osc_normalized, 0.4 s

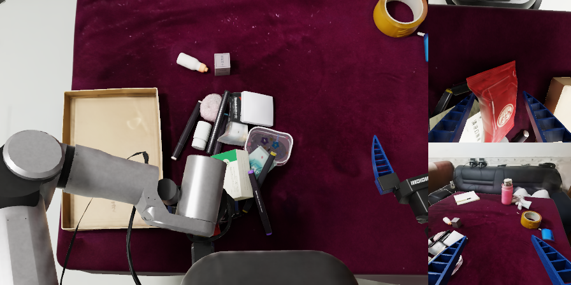R 343 -322 246, 94 24 -26, 25 -97 -1, 102. L 238 36 40, 1 0 -100, -5 100 0, 73. Camera 127 18 1151, 23 -1 -97, -2 -100 0

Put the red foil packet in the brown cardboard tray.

[0.000, 0.000, 0.000, 0.000, 0.000, 0.000, -1.00, 0.001, -0.003, -0.051, 0.000, 0.000, 0.000, -0.41]
